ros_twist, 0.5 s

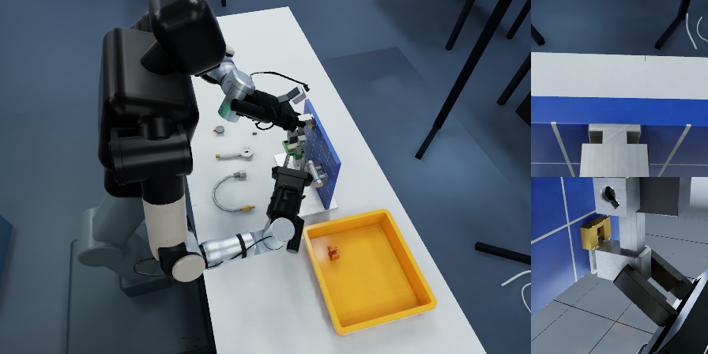R 354 -82 248, 48 86 14, -88 48 3, 36. L 413 59 269, 83 1 -56, 1 -100 0, 26. Camera 92 -727 1114, 15 57 -81, 97 -26 0

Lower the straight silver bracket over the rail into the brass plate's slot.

right_twist: {linear: {x: 0.000, y: 0.000, z: 0.000}, angular: {x: 0.00, y: 0.00, z: 0.00}}
right_gripper: {position: 0.036}
left_twist: {linear: {x: -0.001, y: 0.000, z: -0.008}, angular: {x: 0.00, y: 0.00, z: 0.00}}
left_gripper: {position: 0.000}
